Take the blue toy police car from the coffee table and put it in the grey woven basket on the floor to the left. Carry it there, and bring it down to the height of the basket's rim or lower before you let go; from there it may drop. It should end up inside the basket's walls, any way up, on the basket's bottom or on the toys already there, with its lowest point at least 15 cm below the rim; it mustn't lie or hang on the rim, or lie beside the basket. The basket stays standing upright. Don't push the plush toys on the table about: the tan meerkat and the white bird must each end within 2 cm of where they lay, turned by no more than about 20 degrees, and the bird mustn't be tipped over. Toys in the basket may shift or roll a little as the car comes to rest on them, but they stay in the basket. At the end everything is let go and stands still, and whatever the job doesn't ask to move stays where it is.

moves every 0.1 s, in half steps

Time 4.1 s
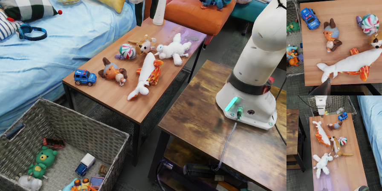C547 R508592432501600497556502583080e596474376

R476516498500494500500
R450532494500488500500
R415554490502482500500
R402564491502478500500
R398566491502478502500
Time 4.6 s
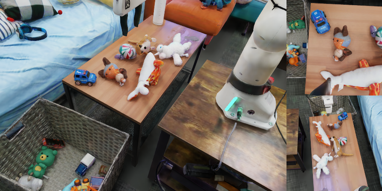C547 R491604429502600498543502590080e581476385

R400566491500478502500
R402566491502478502500
R402568491502478500500
R404572491502478500500
R406572492500478500500
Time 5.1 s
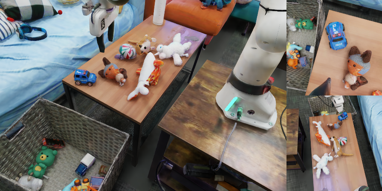C547 R467622426501600498523501597080e557488398

R408576492502476502500
R410580492502476502500
R424580495502480502500
R434576498500482500500
R456554500502486500500
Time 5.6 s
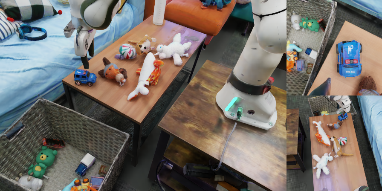C547 R448643424500600499505501600080e540505404

R470538499502490500500
R488514499
R496502502
R498498504
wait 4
R490522501
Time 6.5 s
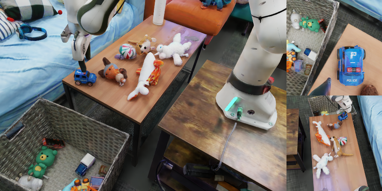C547 R446646424500600500501500600080e536510405

R482546502
R476572502
R476578504
R486562503
R492550503
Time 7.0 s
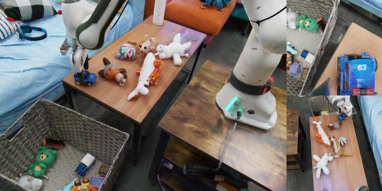C547 R442663424501600500501500600080e529522407

R498532502
R498522500
R498512500
R498506500
R498504502500502500460
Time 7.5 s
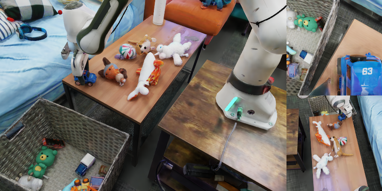C547 R442667424500600500501500600073e528525407

R498502500500502500460
R500502500500500500460
R500502500500500500460
R500502500500500500460
R500502500500500500460
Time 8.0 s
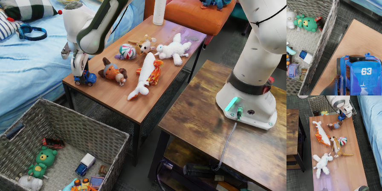C547 R442667424500600500501500600060e528524407

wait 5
R500482500
R500462500
R499428494
R499408488
R486416451498502502490
R473434419498502504490
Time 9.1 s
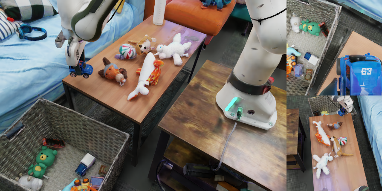C547 R439650419499600499502501600060e532516403

R460468386499500506490
R455486379499500506490
R452512383499500508490
R448528389501500508490
R451552397501500508490
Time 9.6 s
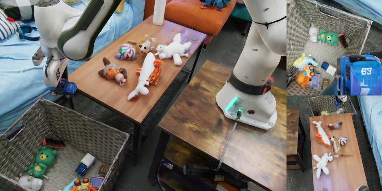C547 R427652387493600499501501600060e526519391

R453564401501502508490
R459584420499502510490
R464598435501500510490
R470612451499500510490
R473616459501500510490
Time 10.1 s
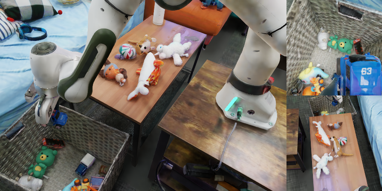C547 R419678368485599498501502600060e518542381

R478618474499500508490
R482622480501502508490
R481612488499502508490
R483602490499500506490
R484570495
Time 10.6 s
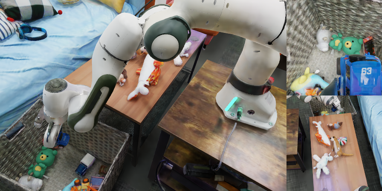C547 R417709363480598498501502600060e518571376

R486546497
R490514497
R492496497
R494490499
R496492500
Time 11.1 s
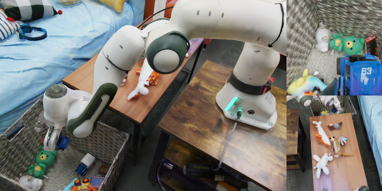C547 R416713363480598498501502600060e520580376

R498494500
R498494500
R498494500
hold
hold
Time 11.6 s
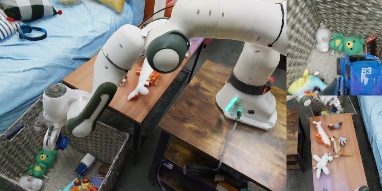C547 R416712363480598498501503600060e520580376

hold
hold
R500498500500500500521
R500496500500500500521
R502490500500500500517
R504484500
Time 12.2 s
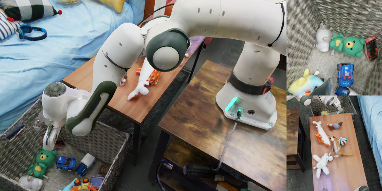C547 R416711363480598498501503600079e519576376

R510454501
R516426503
R526394504
R532382505
R530392505
